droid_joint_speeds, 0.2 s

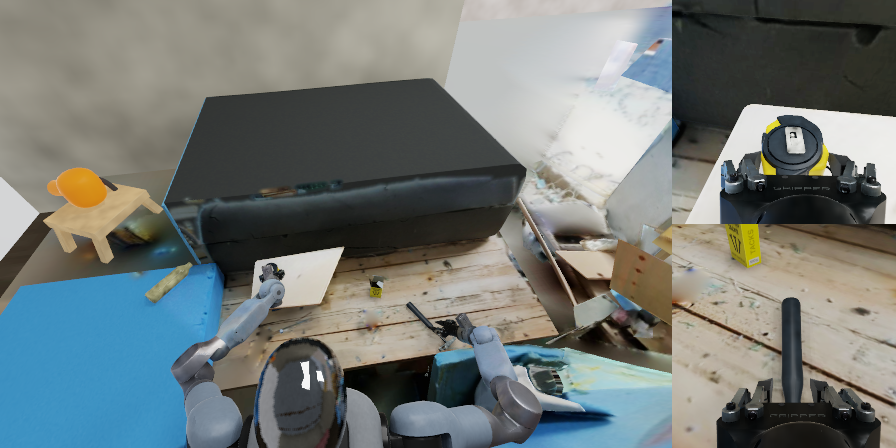R joints -36 31 -17 50 42 -1 -41, 514 -490 49, 54 38 -76, 58 -81 1, 41. L joints 14 -56 26 -76 -85 20 -54, 724 279 212, 74 22 -63, 29 -96 0, 72. Camera -93 -65 1387, 69 2 -72, -1 -100 -3

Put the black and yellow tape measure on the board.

[0.14, 0.28, -0.05, -0.35, -0.08, 0.09, -0.01, 0.59, 0.04, -0.04, 0.05, 0.12, 0.06, -0.09, 0.10, 0.71]
